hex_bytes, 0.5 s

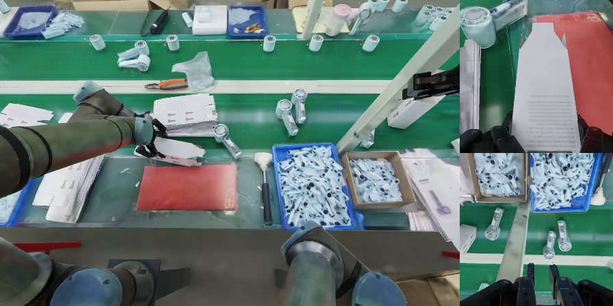R 364 330 303, 1 87 49, -100 1 0, 20. L -252 715 390, 54 83 -15, -22 -4 -98, 68. Camera 767, -1 89 46, 100 1 0

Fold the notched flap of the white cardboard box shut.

81F9618AB745781759C6188480873B800800800AF8
